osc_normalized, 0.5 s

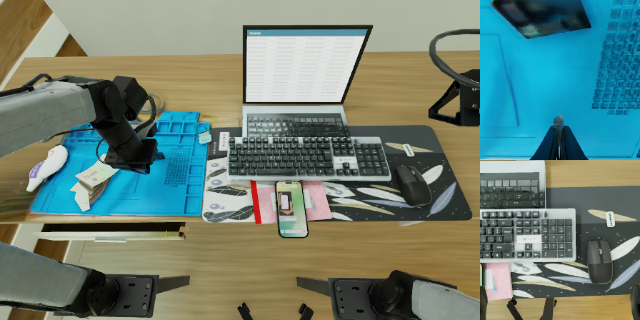R 273 -343 304, 44 -1 -90, 0 -100 1, 98. L 280 254 60, -9 1 -100, 1 -100 -1, 5. Camera 55 0 564, 45 2 -89, 1 -100 -1

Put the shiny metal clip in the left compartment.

[0.000, 0.000, 0.000, 0.000, 0.000, 0.000, -1.00, 0.374, -0.017, -0.003, -0.009, -0.044, 0.005, 0.98]
